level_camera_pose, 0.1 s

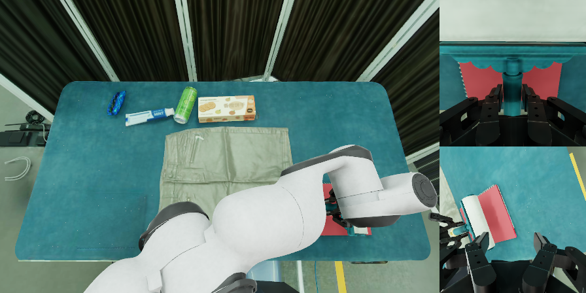R 623 694 39, -45 87 21, 78 50 -37, 62. L 363 796 93, -15 99 1, -3 1 -100, 26. Camera 867, 0 93 36, 100 0 0
R656673260455587521578550463062 L591699273485599501497501400026

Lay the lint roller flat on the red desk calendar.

L593704275486599500500500400000
